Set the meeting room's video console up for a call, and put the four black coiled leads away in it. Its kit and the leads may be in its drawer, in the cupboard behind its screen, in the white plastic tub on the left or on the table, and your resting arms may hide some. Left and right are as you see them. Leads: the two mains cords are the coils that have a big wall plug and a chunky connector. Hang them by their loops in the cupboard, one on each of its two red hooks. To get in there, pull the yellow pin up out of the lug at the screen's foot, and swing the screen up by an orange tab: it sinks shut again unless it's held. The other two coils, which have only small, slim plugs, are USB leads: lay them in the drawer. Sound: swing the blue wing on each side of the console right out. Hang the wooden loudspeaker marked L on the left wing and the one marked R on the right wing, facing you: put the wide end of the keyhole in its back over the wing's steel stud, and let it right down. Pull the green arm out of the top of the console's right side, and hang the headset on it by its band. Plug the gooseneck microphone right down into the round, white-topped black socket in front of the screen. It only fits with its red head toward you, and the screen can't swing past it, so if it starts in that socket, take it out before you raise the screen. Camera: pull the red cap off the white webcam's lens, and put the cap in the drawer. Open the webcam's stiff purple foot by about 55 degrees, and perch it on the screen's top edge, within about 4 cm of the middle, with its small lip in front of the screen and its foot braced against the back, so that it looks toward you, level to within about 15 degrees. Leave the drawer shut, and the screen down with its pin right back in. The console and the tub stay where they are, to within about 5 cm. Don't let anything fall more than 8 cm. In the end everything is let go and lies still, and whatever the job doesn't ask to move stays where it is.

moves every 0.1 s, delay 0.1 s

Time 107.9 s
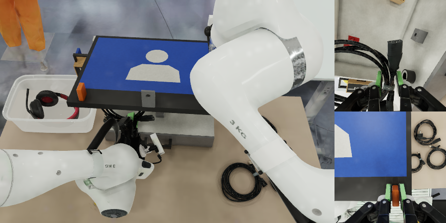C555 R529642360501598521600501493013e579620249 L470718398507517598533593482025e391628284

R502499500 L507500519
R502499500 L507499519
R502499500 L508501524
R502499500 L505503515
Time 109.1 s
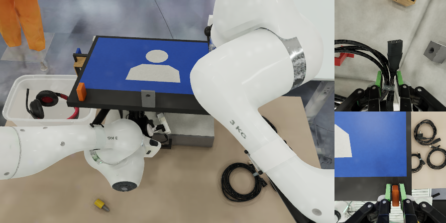C555 R529642360501598521600501493013e579620249 L475718417507516598533593482025e390638300

R502499500 L503501505
R502499500 L503500502
R502499500 L503500500
R502499500 L503500500
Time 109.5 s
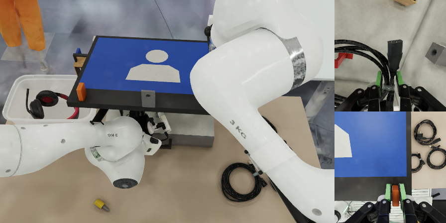C555 R529642360501598521600501493013e579620249 L475718419507517598533593482025e390639301

R502500500 L502500500
R502499500
R502499500
R502499500
R502499500
R502499500
R502499500
R502499500 L499501510502500500490
R502499500 L499501519503501499490
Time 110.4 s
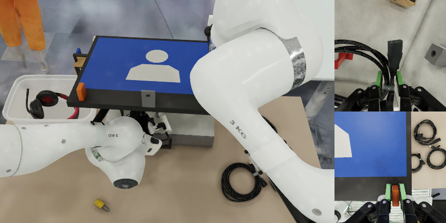C555 R529642360501598521600501493013e579620249 L476718419507516598533593482025e390639301

R502499500 L498502525
R502499500 L499501523502500500490
R502499500 L501498520
R502499500 L502500518502500500490
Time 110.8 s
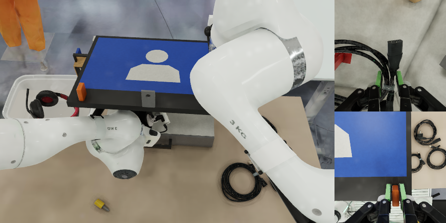C555 R529642360501598521600501493013e579620249 L475718427508513599534593485025e389644306

R502499500 L500500517
R502499500 L500500516
R502499500 L502500513
R502499500 L502500511
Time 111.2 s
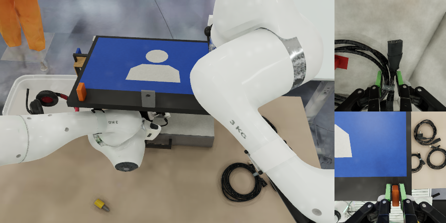C555 R529642360501598521600501493013e579620249 L475718434508511599534593487025e390648310

R502499500 L501500509
R502499500 L500500505
R502499500 L500499501
R502499500 L501502499
